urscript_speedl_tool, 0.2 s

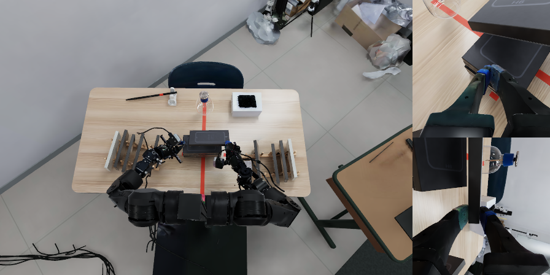R 85 1063 339, -32 44 84, -1 -89 46, 13. L -121 1117 360, 66 56 51, 61 0 -79, 0. Camera 1210, -1 94 33, 100 1 0

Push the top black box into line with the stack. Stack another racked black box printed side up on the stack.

speedl(in_tool([0.002, -0.056, -0.003, -0.02, 0.07, -0.04]), a=5) # right
rq_move(255) # right
speedl(in_tool([-0.001, 0.000, 0.001, 0.00, 0.00, 0.00]), a=5) # left
rq_move(255) # left
